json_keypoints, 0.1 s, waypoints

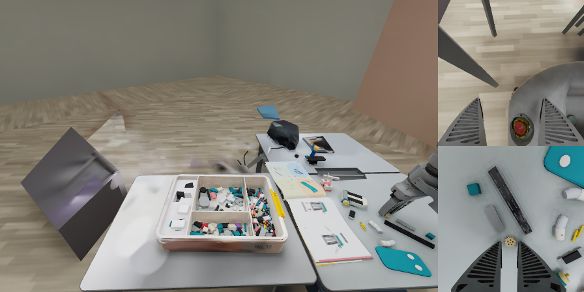R 522 -628 21, 20 0 -98, -22 97 -5, 32. L 204 265 -206, 35 0 -94, 0 -100 0, 119. Base. Camera 42 24 590, 86 1 -50, 2 -100 0
{"right": {"points": [498.1, -627.5, 138.1, 528.2, -653.4, 21.9, 516.7, -602.3, 19.3]}, "left": {"points": [162.7, 265.5, -94.0, 204.3, 195.8, -206.4, 204.6, 334.6, -206.6]}, "base": [0.0, 0.0, 0.000]}

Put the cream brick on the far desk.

{"right": {"points": [499.7, -624.9, 146.9, 531.4, -652.0, 31.2, 519.8, -599.5, 28.3]}, "left": {"points": [162.7, 265.0, -94.4, 204.1, 195.9, -207.2, 204.2, 334.7, -206.8]}}
